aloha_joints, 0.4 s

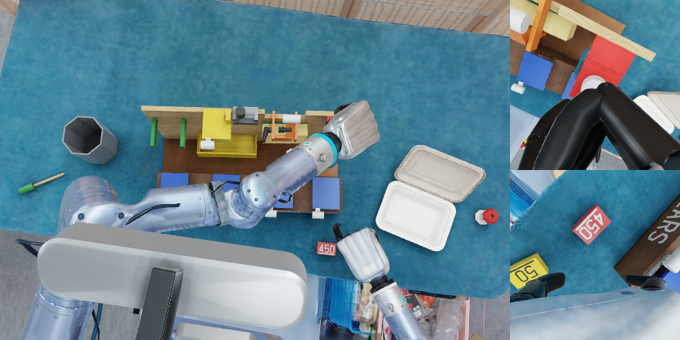R joints 13 -79 -2 -85 -110 71 -37, 280 -254 73, 21 19 -96, 62 73 28, 70, tips -21 82 131, -34 136 146, -35 76 91, -47 74 74, -60 69 60. L joints -115 -80 -23 -71 -50 26 119, 461 -173 282, 0 -1 -100, 54 -84 1, 44, tips 10 91 125, 30 123 148, 31 83 91, 43 85 73, 56 79 58. Camera 228 -37 1107, 17 3 -98, 16 -99 0
[-2.007, -1.393, -0.406, -1.238, -0.870, 0.454, 2.076, 0.43, 0.010, 0.091, 0.125, 0.030, 0.123, 0.148, 0.031, 0.083, 0.091, 0.043, 0.085, 0.073, 0.056, 0.079, 0.058, 0.220, -1.381, -0.031, -1.483, -1.917, 1.231, -0.640, 0.67, -0.021, 0.082, 0.131, -0.034, 0.136, 0.146, -0.035, 0.076, 0.091, -0.047, 0.074, 0.074, -0.060, 0.069, 0.060]

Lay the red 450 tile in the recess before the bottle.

[-2.007, -1.393, -0.406, -1.238, -0.870, 0.454, 2.076, 0.48, 0.010, 0.091, 0.124, 0.030, 0.122, 0.148, 0.031, 0.083, 0.091, 0.043, 0.085, 0.073, 0.056, 0.079, 0.058, 0.297, -1.408, -0.096, -1.383, -2.109, 1.210, -0.839, 0.67, -0.021, 0.082, 0.130, -0.034, 0.135, 0.146, -0.035, 0.076, 0.091, -0.047, 0.074, 0.074, -0.060, 0.069, 0.060]
